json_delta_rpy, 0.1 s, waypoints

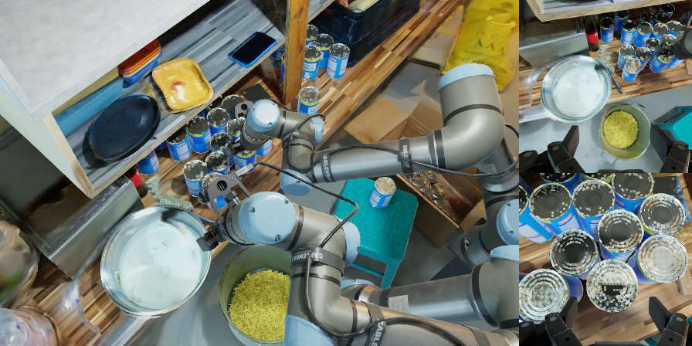R 665 108 134, 37 -7 -93, -19 -98 0, 87. L 375 364 412, 47 0 -88, 1 -100 0, 88. Camera 26 530 1263, 41 -30 -86, -60 -80 0

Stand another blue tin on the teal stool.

{"right": {"position": {"x": 1.8, "y": -0.2, "z": 0.4}, "rotation": {"roll": -0.3, "pitch": 0.0, "yaw": 0.3}, "grip": 1.00}}
